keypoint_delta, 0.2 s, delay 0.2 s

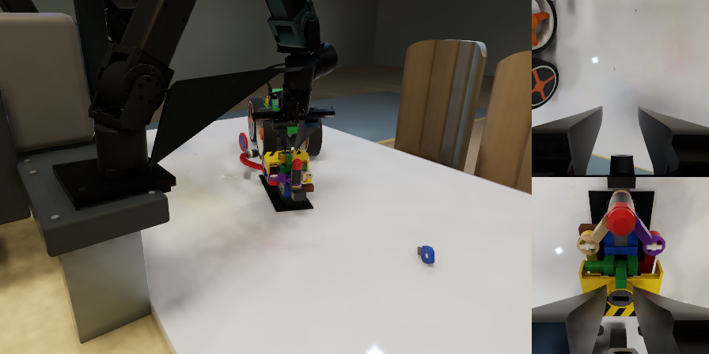R 53 252 803, -6 95 30, -98 0 -20, 23. L -306 159 1046, 33 91 25, -84 41 -36, 37. Camera 383, 0 37 93, 100 0 0

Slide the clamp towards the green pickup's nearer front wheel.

R499518502495500500503499502 L500500500504498502496502498
